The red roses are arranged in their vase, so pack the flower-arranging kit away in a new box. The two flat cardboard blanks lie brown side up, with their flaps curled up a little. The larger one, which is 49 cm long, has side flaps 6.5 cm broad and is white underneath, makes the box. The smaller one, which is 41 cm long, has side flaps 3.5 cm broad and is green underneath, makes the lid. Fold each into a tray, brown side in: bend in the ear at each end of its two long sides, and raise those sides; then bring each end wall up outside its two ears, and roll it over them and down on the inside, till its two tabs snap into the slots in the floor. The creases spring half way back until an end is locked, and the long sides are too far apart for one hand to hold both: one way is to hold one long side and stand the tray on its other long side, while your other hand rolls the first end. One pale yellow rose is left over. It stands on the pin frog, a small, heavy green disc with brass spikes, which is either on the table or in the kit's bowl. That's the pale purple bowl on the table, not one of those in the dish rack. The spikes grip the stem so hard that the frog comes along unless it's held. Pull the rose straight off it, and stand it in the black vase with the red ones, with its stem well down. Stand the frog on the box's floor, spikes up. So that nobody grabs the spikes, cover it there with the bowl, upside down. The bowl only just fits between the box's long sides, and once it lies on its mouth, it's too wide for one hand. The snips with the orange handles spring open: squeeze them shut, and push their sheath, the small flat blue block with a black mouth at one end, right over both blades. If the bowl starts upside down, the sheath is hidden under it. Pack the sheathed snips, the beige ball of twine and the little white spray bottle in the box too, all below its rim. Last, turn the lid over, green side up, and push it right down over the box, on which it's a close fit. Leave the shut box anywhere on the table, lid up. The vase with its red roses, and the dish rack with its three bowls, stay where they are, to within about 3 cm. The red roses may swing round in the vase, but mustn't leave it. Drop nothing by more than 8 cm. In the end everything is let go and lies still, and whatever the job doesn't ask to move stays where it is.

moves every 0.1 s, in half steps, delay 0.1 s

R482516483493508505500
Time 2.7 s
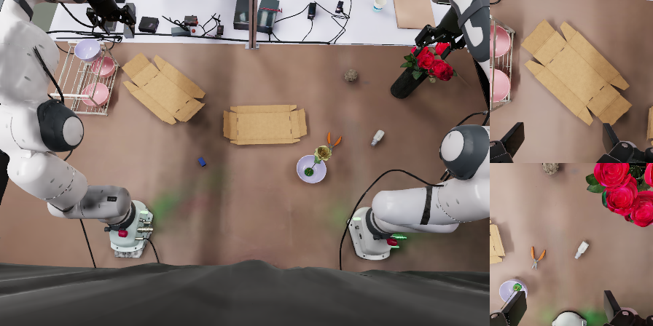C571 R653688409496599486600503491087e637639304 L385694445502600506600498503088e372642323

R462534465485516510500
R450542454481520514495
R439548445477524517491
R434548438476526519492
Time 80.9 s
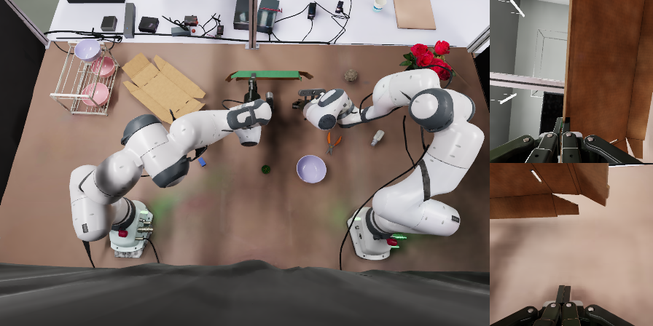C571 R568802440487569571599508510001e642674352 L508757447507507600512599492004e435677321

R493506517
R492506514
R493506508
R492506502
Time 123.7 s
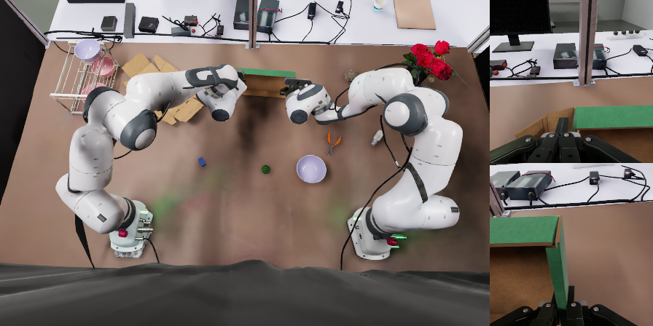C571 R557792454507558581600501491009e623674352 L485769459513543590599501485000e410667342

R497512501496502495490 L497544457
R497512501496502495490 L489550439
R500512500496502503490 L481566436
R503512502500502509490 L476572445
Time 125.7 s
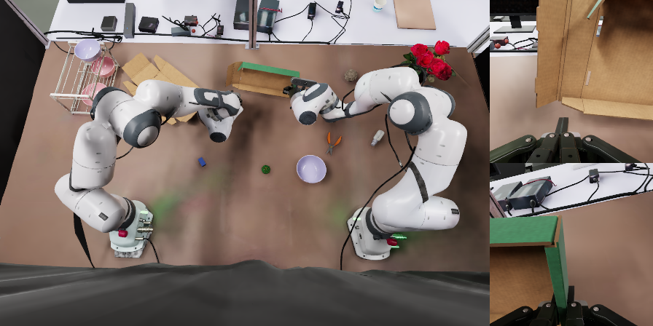C571 R558792455498557582598517491009e627674352 L481791447514542590599499485000e411673346

R501510494 L508528511
R501510494 L506526510
R501510494 L505522507
R501510494 L502512505
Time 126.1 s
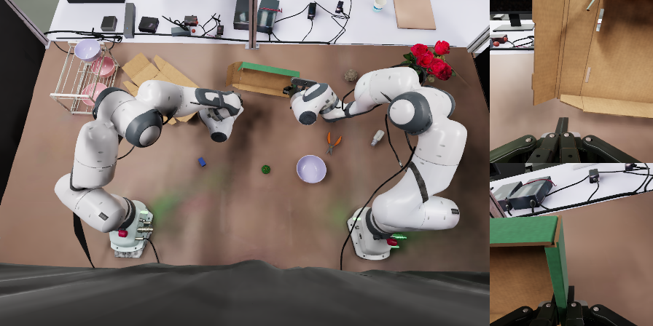C571 R558792455498557582598517491009e627674352 L481794447513543589599500485000e412674348

R501510494
R501510494 L498496499
R501510494 L497492498
R501510494 L497494496
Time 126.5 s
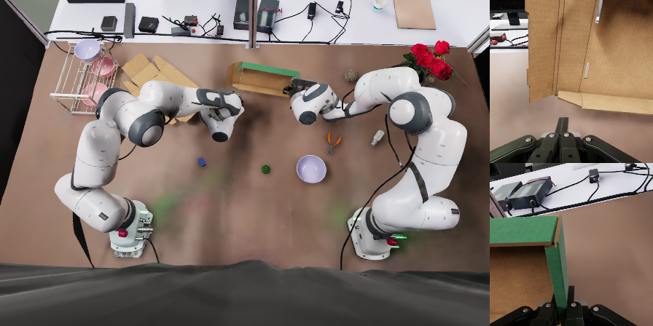C571 R558792455498557582598517491009e627674352 L482795448513543589599501485000e413676349

R501510494 L497494496
R501510494 L497494496
R501510494 L496494495
R501510494 L495494497
R501510494 L495494497
R501510494 L495494497
R501510494 L496496495
R501510494 L496498495
R501510494 L497500494
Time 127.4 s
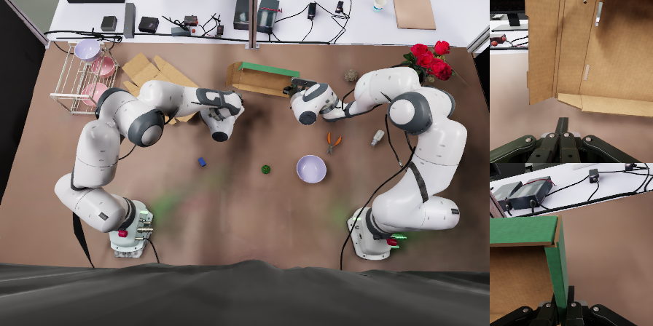C571 R558792455498557582598517491009e627674352 L482795449513543589599501485000e412676348

R501510494 L496500495
R501510494 L497500496
R501510494
R501510494
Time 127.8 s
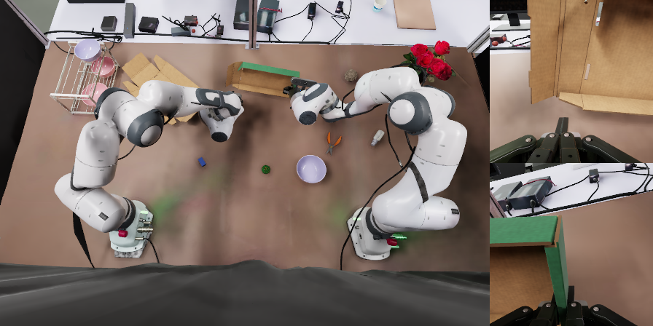C571 R558792455498557582598517491009e627674352 L481795448513543589599501485000e412675348

R501510494
R501510494
R501510494 L502502513
R501510494 L503502527
R501510494 L505504540
R501510494 L508506551
R501510494 L511512554
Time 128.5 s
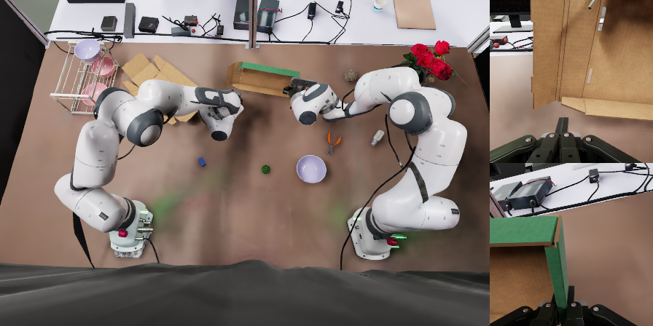C571 R558792455498557582598517491009e627674352 L481793450513542590599501485000e412675349

R501510494 L514520556e495546534
R501510494 L514528545e499544531
R501510494 L515532531
R501510494 L518518521
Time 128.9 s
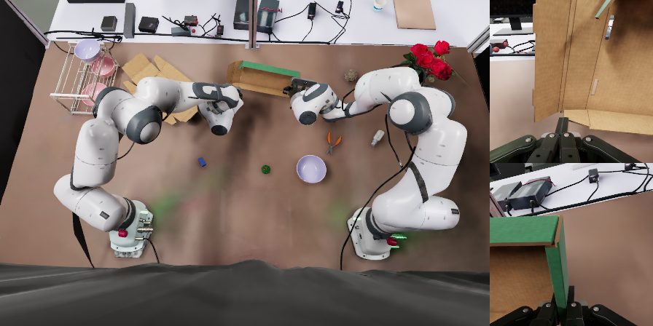C571 R558792455498557582598517490010e627674352 L480792455512542590599501486000e410677350

R501510494 L520502518
R501510494 L525488516
R501510494 L527480517
R501510494 L531476515
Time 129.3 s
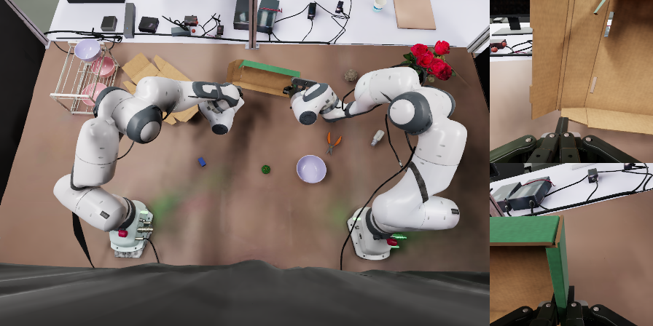C571 R559792455498557582598518490010e627674352 L482791456513543590599501486000e410677351

R499510493 L533472514
R499510493 L539476513
R499510493 L542480512
R499510493 L534490512
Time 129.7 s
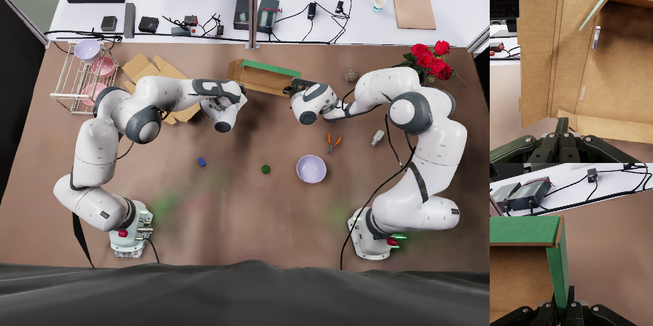C571 R559792455498557582598518490010e627674352 L486787456513543589599501485000e410677351

R499510493 L524498511
R499510493 L503494486
R499510493 L488486459496504500500
R499510493 L476472436495504502500
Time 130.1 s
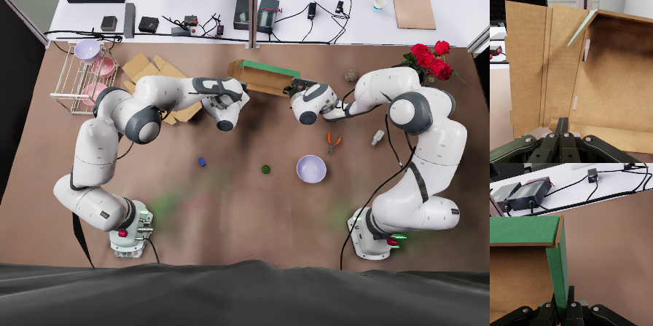C571 R559792455498557582598518490010e627674352 L488785456513543590599501485000e410676350

R498510495498498492490 L460462427485508503500
R496510495497498489490 L451458431477512503500
R494510494497498485490 L446460445473512503500
R496510495496498486490 L452470466480508503500
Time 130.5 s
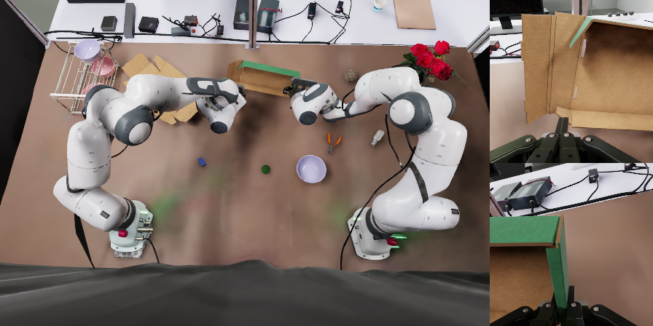C571 R558792455498557582598517491010e627674352 L484781447517549585598501480000e406668346

R495510497496500486490 L456480476482506504500
R495510497496502486490 L466490479484506505500
R494510499496504486490 L473496478484508505500
R494510499498504487490 L478496483486506504500
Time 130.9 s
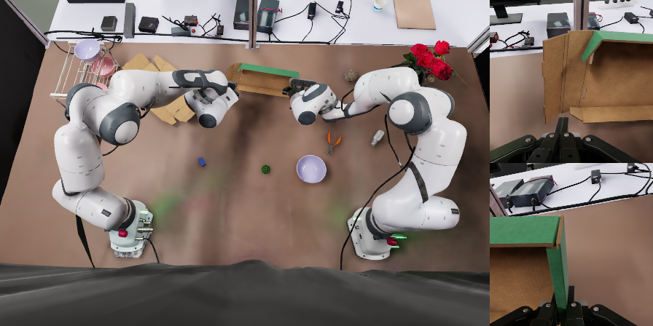C571 R558792455499557582599513492010e627674352 L478777443520557580597501475000e400661343

R496512500497502489490 L479494488487506502500
R496512500497502489490 L481492489489504503500
R496512500497502489490 L483492490489504503500
R496512500496504491490 L485494494492502502500
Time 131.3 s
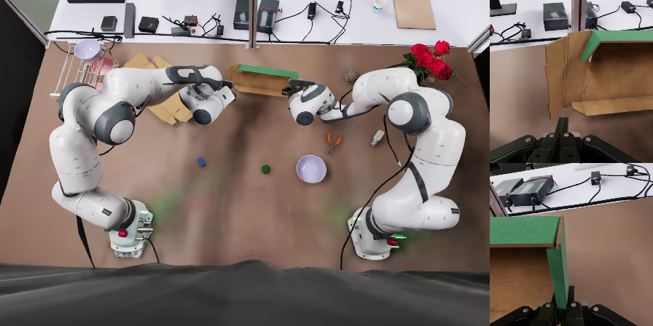C571 R558792455501557582599510492010e626674352 L476776440522562575596501472000e398659342

R495512502496504486490 L490496497
R492512502496502482490 L493498501
R494512503497502485490 L495500502
R495512502497502489490 L496500503
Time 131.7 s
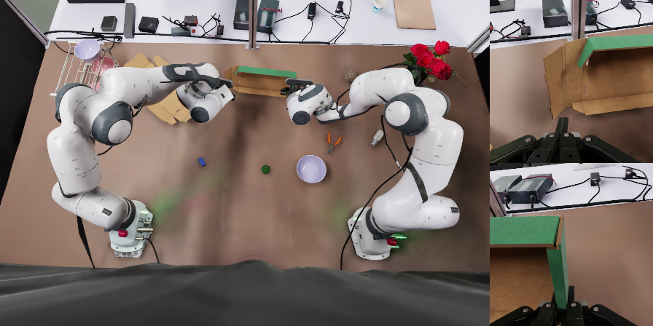C571 R557792455505557582600504491010e624674352 L475776439522564574596501471000e397658341

R498512503497502494490 L496500503
R499512502 L498498503
R499512502
R499512502
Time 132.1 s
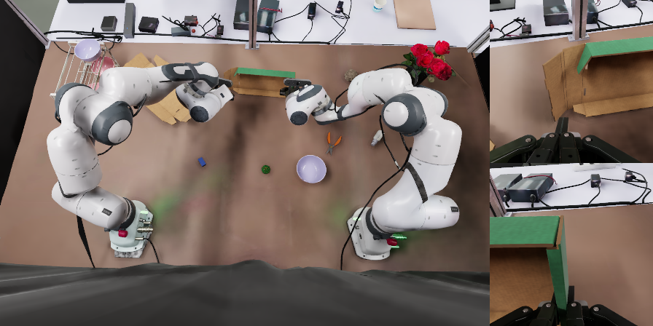C571 R556792455506557582600501492010e623674352 L474776440521565573596500472000e397657341

R499512502 L503498502
R499512502 L504500500
R499512502 L504500500
R499512502
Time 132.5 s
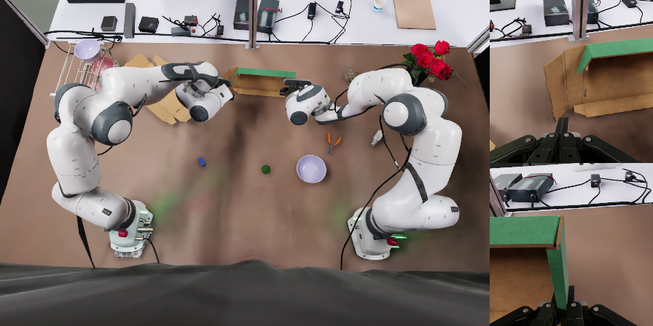C571 R556792455506557582600501492010e623674352 L474776440521565573596501471000e397657341

R499512502
R499512502
R499512502
R499512502 L506526517511494497500
R499512502 L510552531521490496500
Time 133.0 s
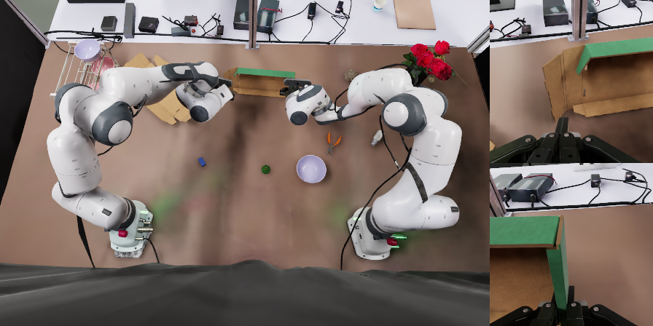C571 R556792455506557582600501492010e623674352 L474775440521565573596501472000e397658341

R499512502 L516568537526488494500
R499512502 L526592540530486492500
R499512502 L535602545531486490500
R499512502 L537594548529488489500
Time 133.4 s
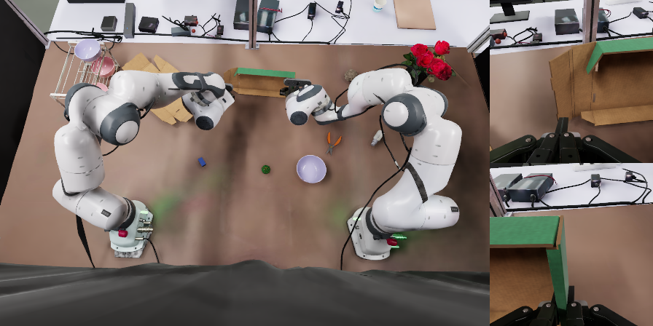C571 R556792455506557582600501492009e623674352 L473782444515555582598503479000e401662343

R499512502 L538584555525492489500
R501512503 L536570563519496490500
R501512503 L531556572512500491500e508586559
R501512503 L526546576508502491500e497580558
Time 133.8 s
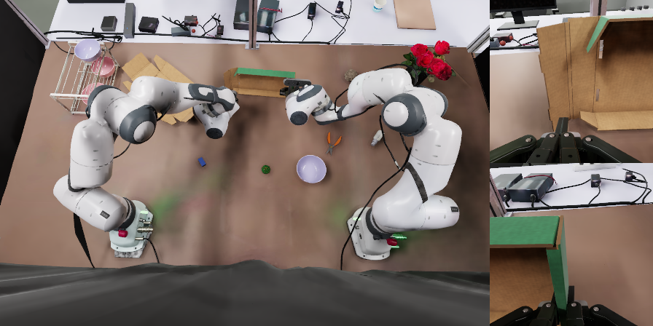C571 R556792455506557582600501492009e623674352 L475794450511546588599504485000e408673349

R501512503 L521532560505502491500
R501512503 L516524541504502493500
R501512503 L529516521503504495500
R501512503 L543512508502504497500
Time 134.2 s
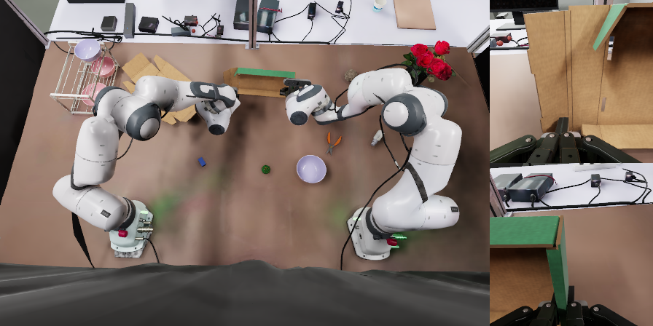C571 R556792455506557582600501492009e623674352 L476797457511544589599502487000e408680354

R501512503 L554508505502506497500
R501512503 L557508504
R501512503 L554512505
R501512503 L555516504
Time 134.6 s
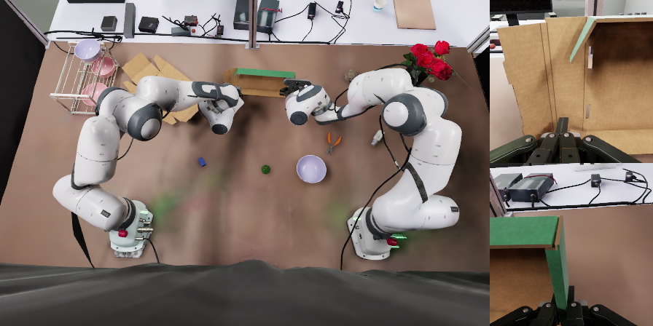C571 R556792455506557582600501492009e623674352 L482795458513543589599501485000e409681354

R501512503 L543522501
R501512503 L528522504
R501512503 L503508483
R501512503 L483492461
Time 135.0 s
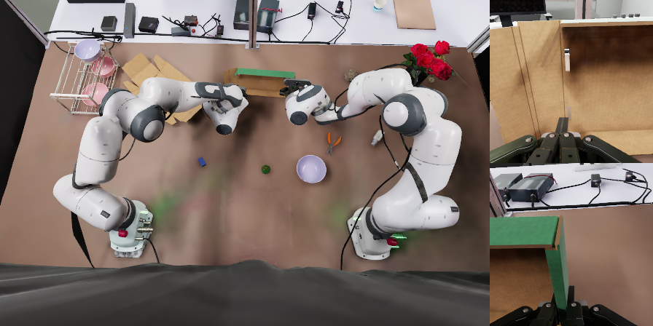C571 R556792455506557582600501492009e623674352 L487795457514542589599501484000e411682354

R501512503 L476482450
R501512503 L463452443490502501500
R501512503 L454424442480506503500
R501512503 L451406452470510504500
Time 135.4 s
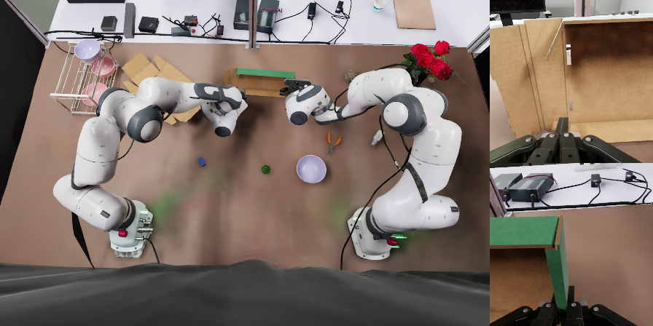C571 R556792455506557582600501492009e623674352 L486793452515545588598502483000e409678352

R501512503 L448396462465516506500
R501512503 L449396469462518506500
R501512503 L449406472461518508500
R501512503 L465410492466512508500
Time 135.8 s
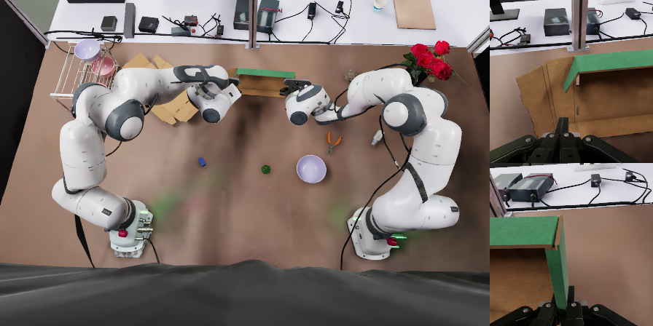C571 R556792455506557582600501492009e623674352 L481778448520561577597501475000e400665347

R501512503 L479438500477508508500
R501512503 L492440514480504507500
R501512503 L500464509484502505500e474490501
R501512503 L505468528480502507500
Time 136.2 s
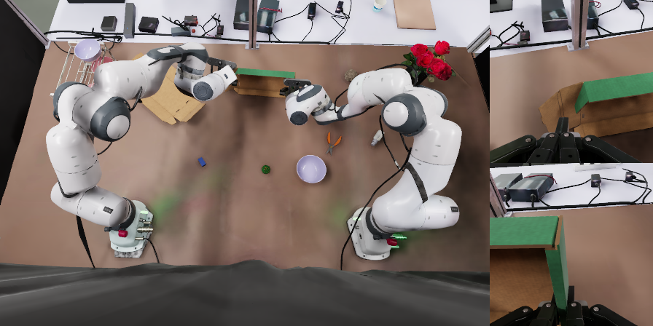C571 R556792455506557582600501492009e623674352 L478764450520571568596500472000e394659344

R501512503 L504476534481502505500
R501512503 L505468565472500509500
R501512503 L509484583469500510500
R501512503 L519500598464500512500
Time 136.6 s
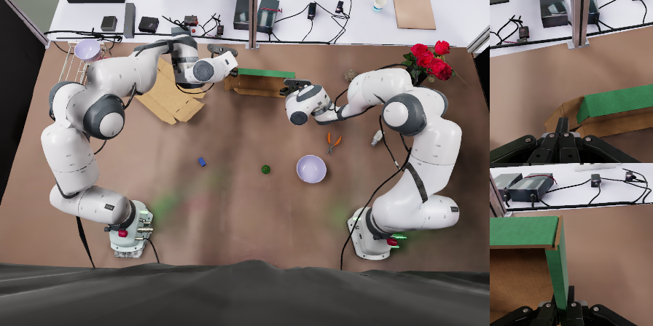C571 R556792454506557582600501492009e623674352 L478757455517579559596501471000e391659345

R501512503 L526518604464500507500
R501512503 L529542608462500506500
R501512503 L531560609463498505500
R501512503 L526560588471498502500
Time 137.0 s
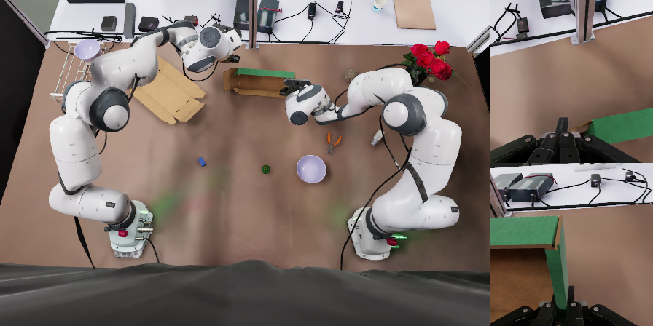C571 R556792454506557582600501492009e623674352 L479755467511588545595503470000e392669354

R501512503 L521574560480498498500
R501512503 L514586533488496498500
R501512503 L505592512490496497500
R501512503 L495592504494496499500
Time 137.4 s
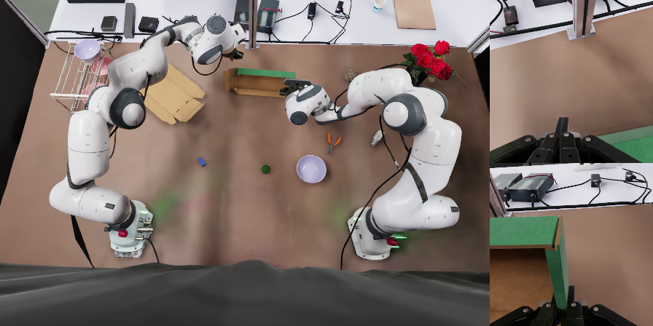C571 R556792454506557582600501492009e623674352 L482764474511592538595501469000e397683361

R501512503 L493564508
R501512503 L493540512
R501512503 L490520494
R501512503 L488510477
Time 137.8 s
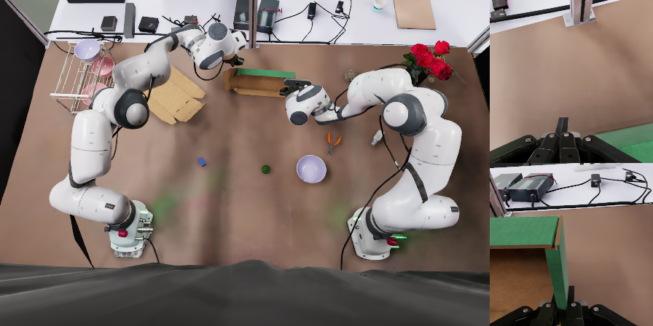C571 R556792454506557582600501492009e623674352 L483772473511593535595500469000e398687363

R501512503 L484506459
R501512503 L478502444504494500500
R501512503 L470498456505494503500
R501512503 L465496455511494501500
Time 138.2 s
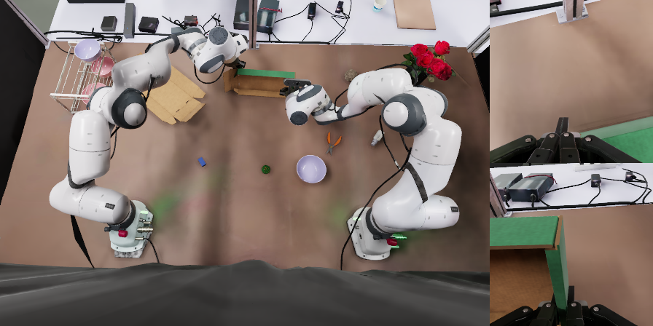C571 R556792454506557582600501492009e623674352 L485772468513593535595498469000e397684362

R501512503 L466498458513494501500
R501512503 L470502456513496501500
R501512503 L472506459508496502500
R503512504 L474508460508496502500
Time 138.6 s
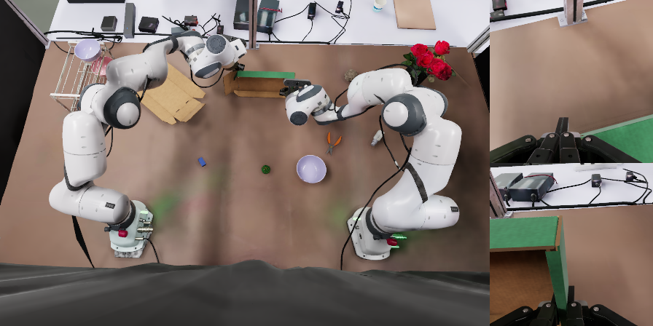C571 R556792454506557582600501492010e623674352 L484771465514590541595499469000e395677359

R503510504 L477510464509496500500
R502510505 L478512465510496499500
R502510505 L479512463510496499500
R502510505 L481514460509496500500e500464472
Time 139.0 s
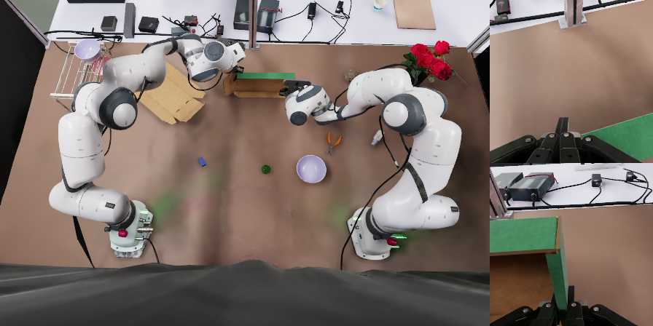C571 R556792454506557582600501492010e623674352 L483770462516588546595499469000e394673357

R503510506 L482514458511496501500e505464471
R503510506 L485514462508496502500
R503508506 L486516464
R503508506 L487516470
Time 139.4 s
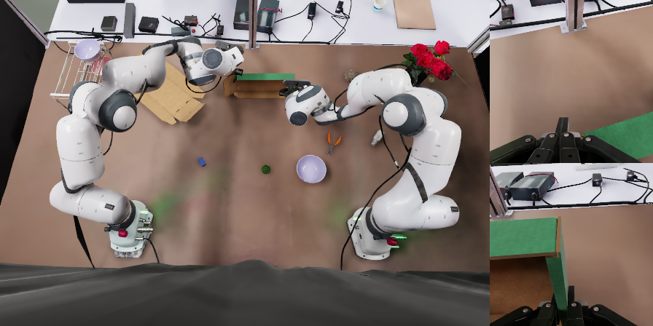C571 R556792454506557582600500492010e622674352 L483769460516585550595499470000e394670354

R503508506 L489518475
R503508506 L489520478
R503508506 L491520479
R503508506 L493518480
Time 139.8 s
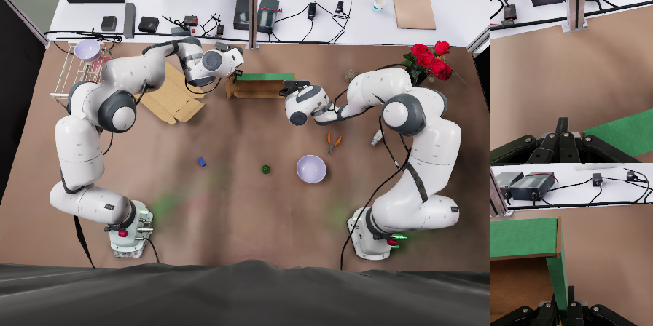C571 R556792454506557582600500493010e622674352 L482770459516585551595500470000e394669353

R503508506 L496512486
R503508506 L499504493
R503508506 L502496501
R503508506 L503490506
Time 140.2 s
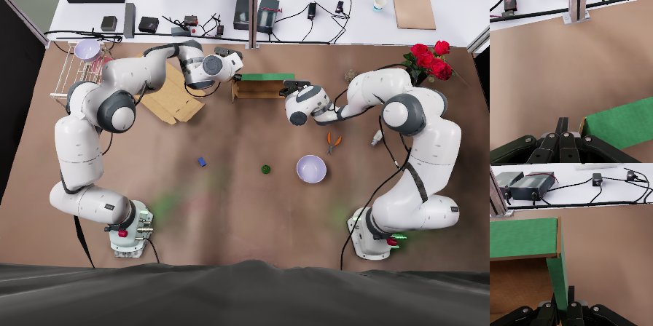C571 R556792454506557582600500493010e622674352 L481773456514585550596501471000e394668353

R505508507 L502488508
R503508506 L502490508
R503508506 L502490508
R503508506 L502492508
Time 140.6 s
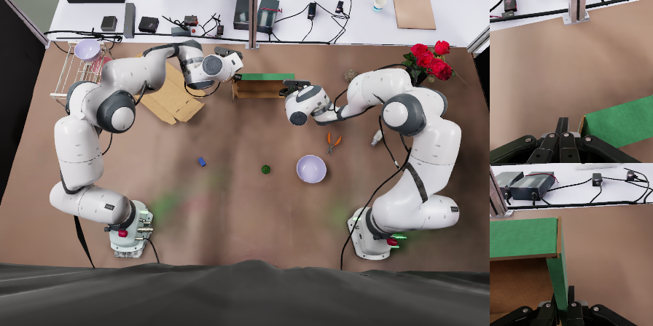C571 R556792454506557582600500493010e622674352 L481772456515585550596501471000e394668353

R503508506 L502496505
R503508506 L502500505
R503508506 L502502505
R503508506 L503502504
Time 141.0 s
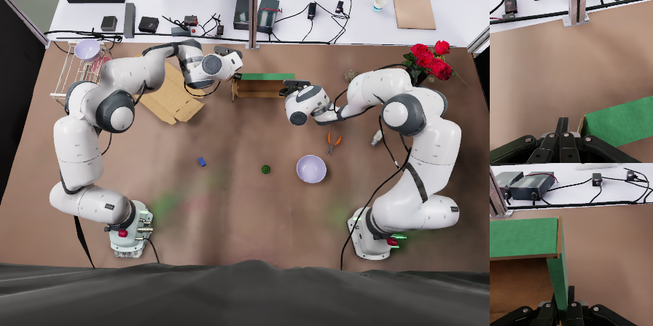C571 R556792454506557582600500492010e622674352 L481771456515585551596500471000e394667353

R504508509493504501490 L503502504
R502510513488504500490 L503502504
R503510515485502498490 L503504499500498500500
R502512517482500499490 L502506492502496501500
R501512519481500501490 L503506486503492499500
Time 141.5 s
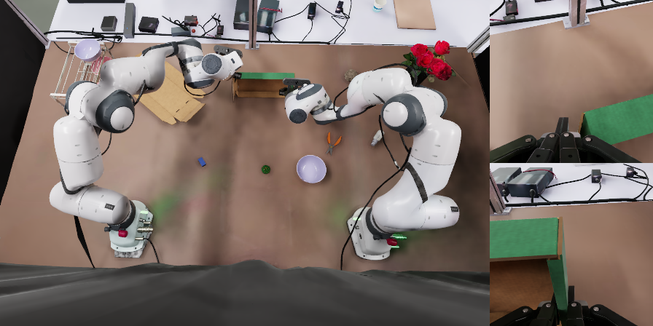C571 R556792454507560580600499492010e623675352 L481771457515585551596500471000e394667352

R501514519481500501490 L506506481503490499500
R502514517486500501490 L504506477503490499500
R501514514490500501490 L500506475503490502500
R502514513493500501490 L497504477503494504500
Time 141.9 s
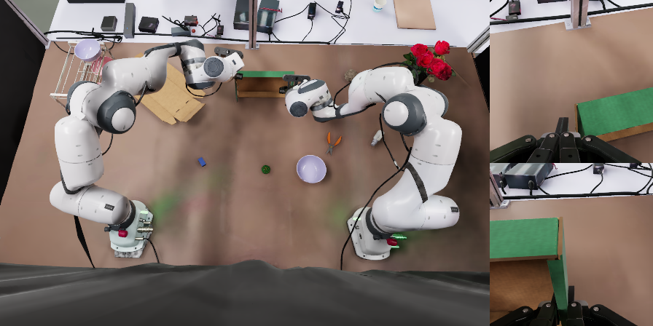C571 R556792455507565576600499493010e623675352 L482771456514583553597499475000e395668352

R502514513495500502490 L496502479
R502514513 L494500483
R502514513 L490498485
R502514513 L492498486
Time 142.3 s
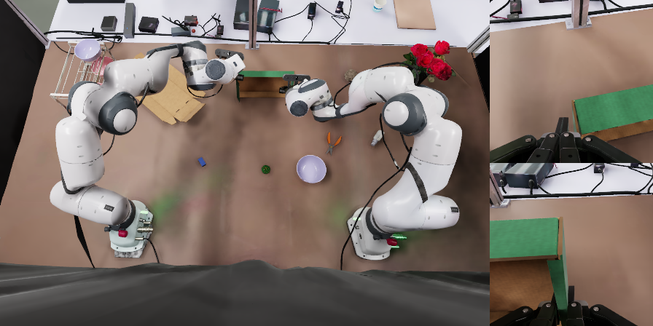C571 R556792455506566575600499493010e623675352 L483772455514583554597499477000e396667351

R502514513 L491498488
R502514513 L493496492
R502514513 L494498494
R502514513 L496498500
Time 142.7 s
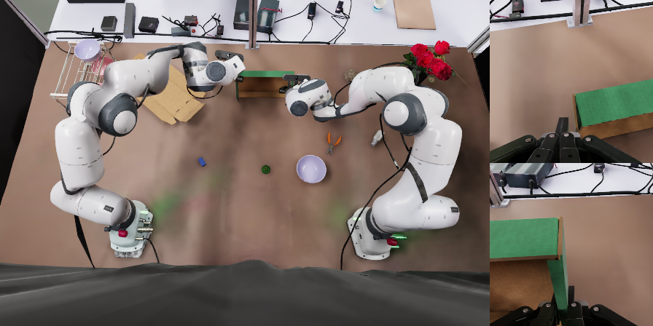C571 R556792455506566575600499493010e623675352 L482771453512583554597501477000e396666350

R502514513
R502514513 L498502503
R502514513 L498502503
R502514513 L498502503
R502514513
R502514513
R502514513
R502514513
R502514513
R500514512497500498490 L498502487506498497514
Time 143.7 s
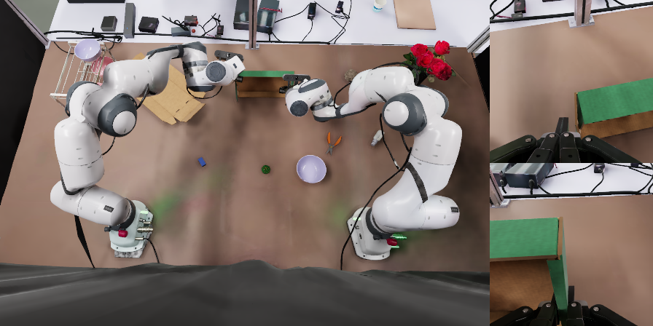C571 R556792455506566575600499493010e623675352 L482771453512583554597501477000e396665349

R500514509497500496490 L495504472514498496506
R498514508498500495490 L494504458525498493515
R496514507499500493490 L495504444528502491500
R496514507499500493490 L496500450520502493509
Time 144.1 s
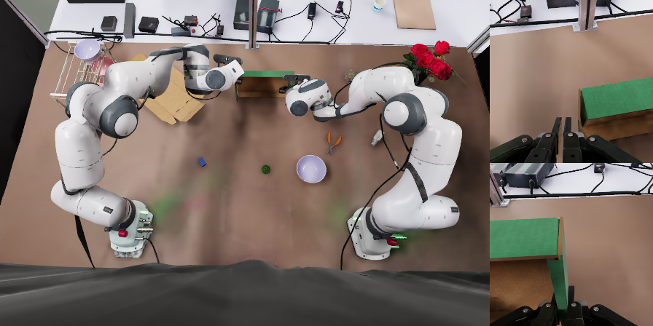C571 R556792455506566575600499493010e623675352 L480773452511578561598501480011e398664348

R496514507499500493490 L498498451522504494516
R496514507499500493490 L497498460526504494515
R496514507499500493490 L499500465525504493515
R496514507499500493490 L505504471516504495507
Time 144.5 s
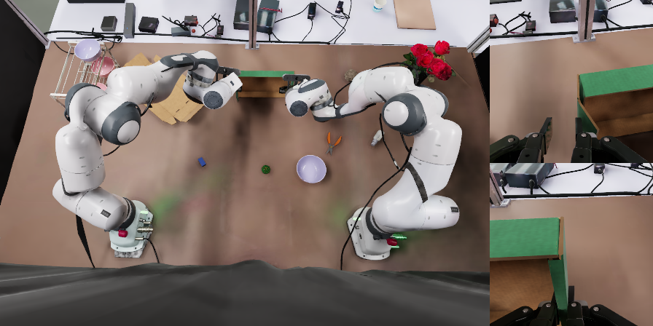C571 R556792455507565575600498493010e623675352 L480773446514569571598500480030e401661343

R498514508499500493490 L511502481509504500505
R498514508499500493490 L514500492504504500505
R496514507499500493490 L515500497
R496514507499500493490 L519502499
